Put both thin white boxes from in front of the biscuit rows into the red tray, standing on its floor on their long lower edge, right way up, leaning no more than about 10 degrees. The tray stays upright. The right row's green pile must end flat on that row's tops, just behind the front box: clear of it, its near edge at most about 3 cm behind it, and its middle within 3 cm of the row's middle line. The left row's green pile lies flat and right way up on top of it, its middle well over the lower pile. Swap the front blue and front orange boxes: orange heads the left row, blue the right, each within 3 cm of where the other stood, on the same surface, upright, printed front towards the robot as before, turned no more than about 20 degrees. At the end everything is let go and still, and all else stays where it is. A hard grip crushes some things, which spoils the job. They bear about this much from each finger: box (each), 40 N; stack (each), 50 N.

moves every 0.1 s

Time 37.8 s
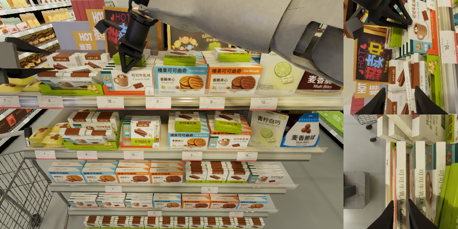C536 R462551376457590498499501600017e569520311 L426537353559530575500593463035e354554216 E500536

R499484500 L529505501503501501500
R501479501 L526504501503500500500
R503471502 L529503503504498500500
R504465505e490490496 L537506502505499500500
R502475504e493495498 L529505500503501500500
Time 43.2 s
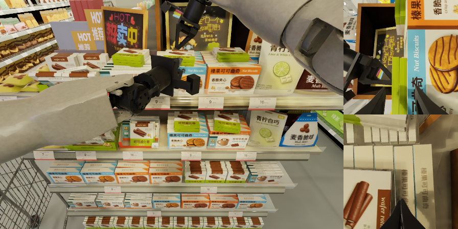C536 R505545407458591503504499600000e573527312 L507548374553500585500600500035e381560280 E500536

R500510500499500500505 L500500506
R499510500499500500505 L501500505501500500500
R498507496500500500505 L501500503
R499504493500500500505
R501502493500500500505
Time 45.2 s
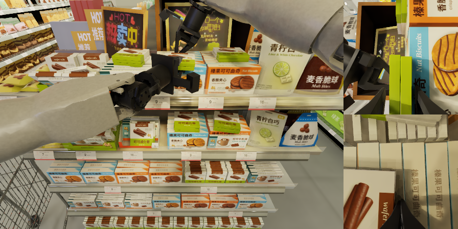C536 R505549396457590501505501600000e588528310 L508548376553499585500600501035e382560281 E500536

R500498499500499500505
R500500500500500500505
R500502500500500500505
R500502500500500500505
R500501500500500500505
R500497503500500500505 L500501500500500500495
R500493506500500500505 L500501500500500500495
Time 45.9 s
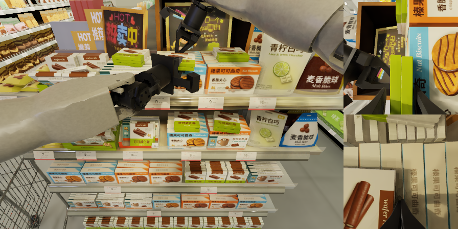C536 R505548397457590501505501600000e587527310 L508548376553499585500600501032e382560281 E500536

R499479505500500500505 L500501500500500500490
R498468502501500500505 L500501500500500500490
R497460501502499500505 L500501500500500500490
R498471500501499500505 L500501500500500500491
R513475496502500499505 L500488500500500500493
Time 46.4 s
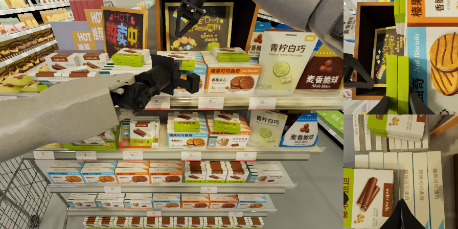C536 R505533398457590502504500600000e582520309 L508548376553500585500600500018e382560281 E500536

R529473490502500499505 L501475500500500500495
R541483490502501500534 L510474502500500500495
R547492493503502500534 L520474503502499499495
R545497491503502500521 L529483502501500499505
R528499493 L524491499
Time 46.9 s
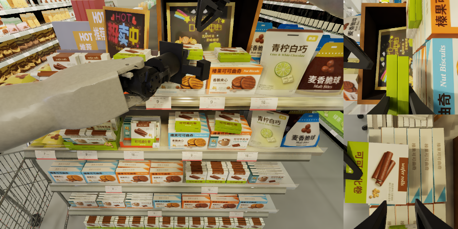C536 R521525392458590505503496600034e598514305 L513539377552501585500600499018e387554285 E500536

R526499493 L525494501
R528500490502500500500 L529495505501498500500
R534500488 L538496506e533505527
R528498493 L534496500e526506520
R530497494502501500500 L532497500
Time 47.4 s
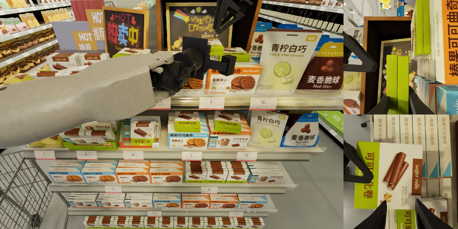C536 R534525388458590506504495600034e611515300 L527536379552500586500600500018e398555295 E500536

R531498491 L531501504
R534499488503500500500 L537500507501499500500
R527499493 L531499501
R530499493 L531499500
R532499491502500500500 L531497504501498500500
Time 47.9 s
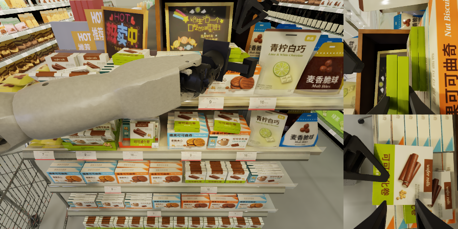C536 R549527384458590510505491600034e623519293 L542541381551501586500600499018e411557303 E500536

R535499487 L537496506
R527499492 L532495500e529506513
R528499493502501500500 L519501500e517511507
R531499490503500500500 L508507504
R535499487 L505515508
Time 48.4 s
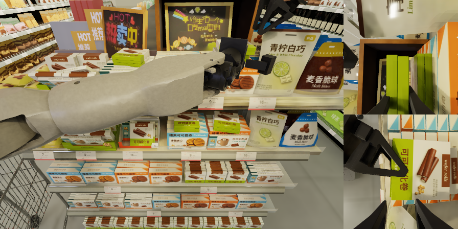C536 R562526378458590512503489599034e634520286 L552541383550500586500600500018e421559308 E500536

R528499493502501500500 L504512505
R528499493 L504503500
R530500489502500499500 L503500498
R532500488 L502500498
R527499492502500500500 L502499499
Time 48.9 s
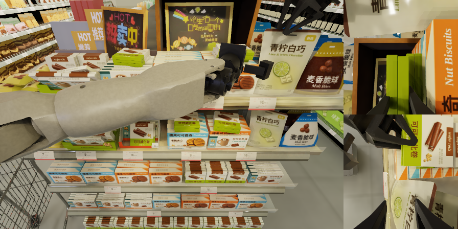C536 R576525374458590515504486599034e642522278 L553543384550500587500600500018e422561308 E500536

R524499494 L502499499
R519501494 L501500499
R516501494501500500500 Le501507500
R515500495 Le501508500
R513501496
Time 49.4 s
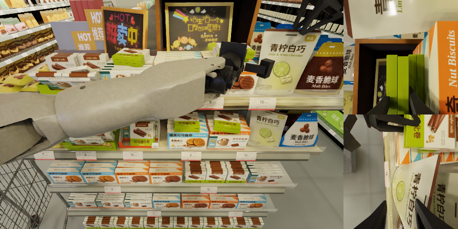C536 R585525371458589516504484599034e647524274 L553543384550500586500600500018e422562308 E500536

R511501497 L500503500
R509501497501500500500
R508501497
R508501497
R508501498
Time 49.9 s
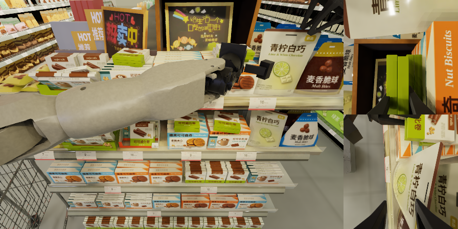C536 R589524370458589517505483598034e649524272 L553543384550500586500600500018e422562308 E500536

R506501498
R503501499
hold
hold
hold
L500501500500500500516
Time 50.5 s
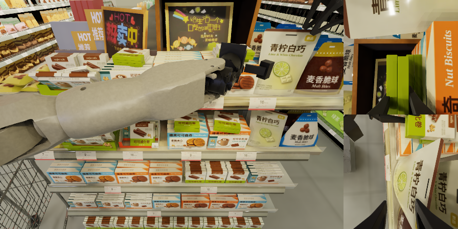C536 R590524370458589517505483598034e650525271 L553543384550500586500600500021e422562308 E500536

L500501500500500500516
L500502500500500500510
L501503500
L501503500
L500502500
hold
L495501486
L491502472
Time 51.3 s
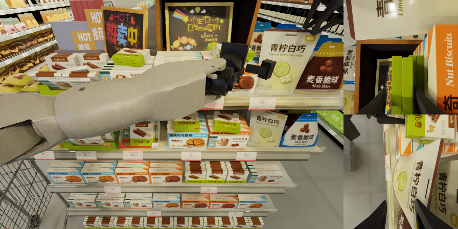C536 R590524370458589517505483598034e650525271 L553542381551499586500600501033e421562308 E500536

L479501471495500500500
L467500481490499501500
L470497492493497500500
L467492498493497500500e478499489
L467496496488499501500e477498488
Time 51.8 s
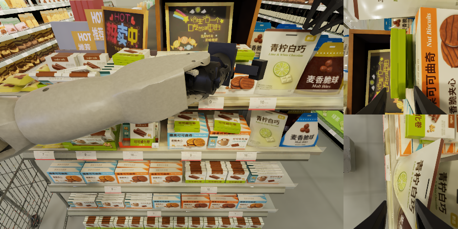C536 R590524370458589517505483598034e650525271 L541542373550513586499599485033e411560303 E500536

L467496495489499500500
R485506499 L463498499489498501500
R471510498501499500500 L463499497487498501500
R466512497 L465494496488498501500
R463513497 L463490497490498501500
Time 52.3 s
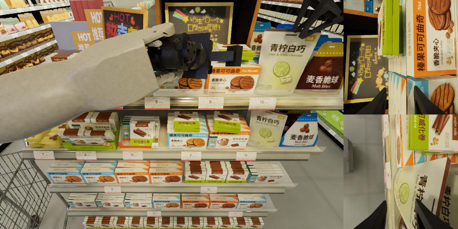C536 R581527369459589519504481598034e649525272 L525543370548534581498593462033e400557297 E500536

R463514497 L463493497488498501500
R464513497500498500500 L464495497489498501500
R464513497 L470494500489498500500
R463513498 L476495501488499500500
R464513497 L480496503488499501500
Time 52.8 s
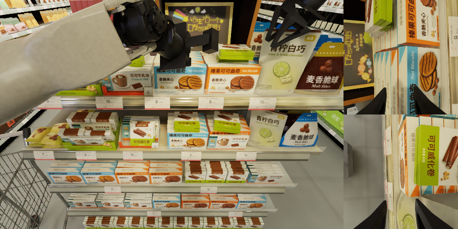C536 R565532368459589519503481598034e645526277 L512542369546553571497581442033e392551291 E500536

R464515497499498500500 L486496504488499501500
R463516498 L490496506487499500500
R468515499 L494497506489499500500
R479522501 L498498506487500501500
R489529505 L499500506483500501500
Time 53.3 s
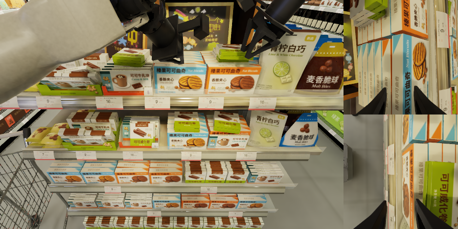C536 R551540368459589518501481598034e641527282 L507542370545570556497564423033e394546292 E500536

R497522505 L500497509482499500500
R499511502 L500496510483499500500
R500502507 L501498509482500501500
R499497514 L501499509482500501500
R499498518 L502498509482500501500
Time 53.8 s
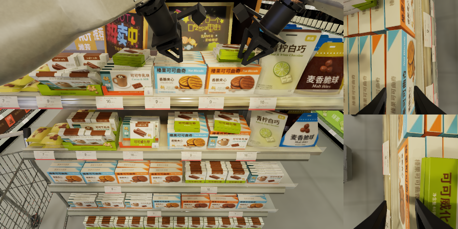C536 R551544372458589517502482598034e640529284 L507543374544585529496534406033e403539298 E500536

R496500517 L503498509482500501500e522479509
R497501517 L503506513484500501500e522483509
R498502518 L502510515487500500500
R498502511 L502507510492500500500
R498503511 L501504504
